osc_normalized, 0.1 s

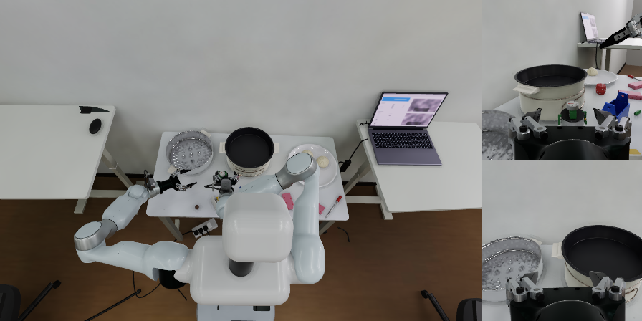R 496 72 284, 85 6 -52, 5 -100 -4, 82. L 504 254 200, 46 -85 -25, -88 -48 0, 79. Camera -128 10 1465, 50 -1 -86, 0 -100 1

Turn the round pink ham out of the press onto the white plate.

[-0.006, 0.002, -0.191, -0.002, -0.024, 0.016, -1.00, 0.000, 0.000, 0.000, 0.000, 0.000, 0.000, -0.93]
